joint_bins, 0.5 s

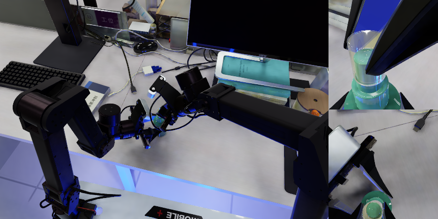R joints 47 107 82 -22 -16 -21, 313 99 124, 22 66 -72, 95 -30 1, 20. L joints -15 102 19 70 40 12, 314 103 58, 53 -82 -22, -84 -55 1, 47. Camera -121 0 725, 59 12 -80, 20 -98 0

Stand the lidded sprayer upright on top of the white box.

128 130 121 137 128 128 0 128 128 128 128 129 128 2
